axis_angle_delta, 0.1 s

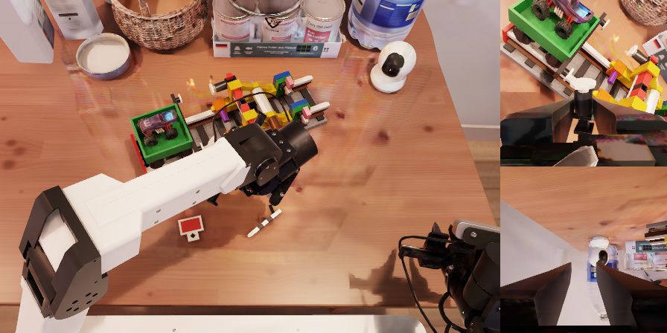R 212 -335 149, 81 -13 -58, 16 99 1, 24. L 358 35 137, 61 34 -72, 76 -50 42, 19. Camera 3 -4 784, 45 -2 -90, 2 -100 3

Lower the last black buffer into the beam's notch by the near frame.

right position: 0.0 0.0 0.0; rotation: -0.63 0.77 0.09 0.1; gripper: 2.5
left position: 1.5 -1.0 0.4; rotation: -0.37 -0.84 0.40 12.4; gripper: 0.6
